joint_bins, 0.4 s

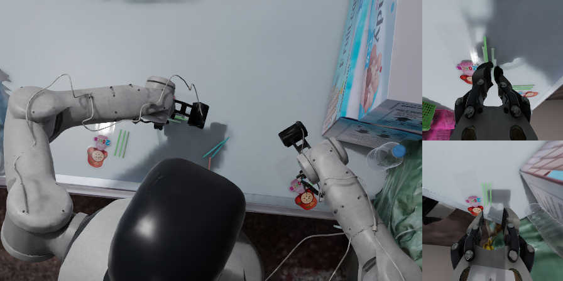R joints -29 -44 5 -91 -37 -3 70, 391 -240 95, 10 -7 -99, 82 -55 12, 40. L joints 36 -56 -3 -79 49 -24 -57, 351 200 26, 1 0 -100, -98 -18 -1, 2. Camera 111 -56 1737, 14 6 -99, 41 -91 0

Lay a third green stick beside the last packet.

128 128 128 128 128 128 128 86 129 127 128 130 129 128 130 30
